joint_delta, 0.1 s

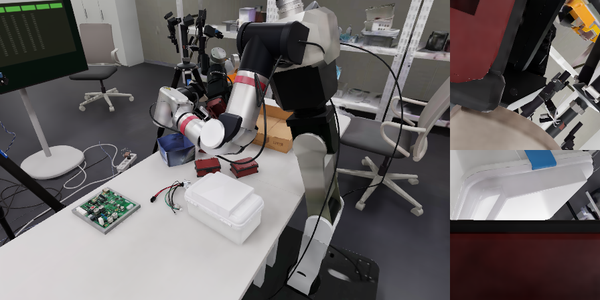R joints -64 -34 48 -84 -108 77 39, 258 58 292, -52 66 -54, -85 -32 42, 73. L joints -16 35 1 -106 -70 -63 119, 346 99 349, 26 -95 -17, 64 31 -71, 45. Camera -332 924 745, 46 -71 -53, -84 -54 0

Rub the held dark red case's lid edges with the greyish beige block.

R500500500499500500501459 L506500501491499504497455
